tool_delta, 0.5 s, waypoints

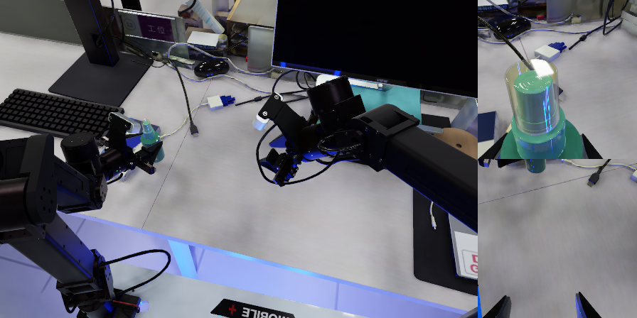R 59 522 408, -62 70 35, 48 -1 87, 47. L -213 632 532, 57 26 78, 81 -4 -58, 47. Camera 725, 0 80 60, 100 0 0

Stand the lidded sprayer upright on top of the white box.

R500499501500500499501 L512437487519505499454
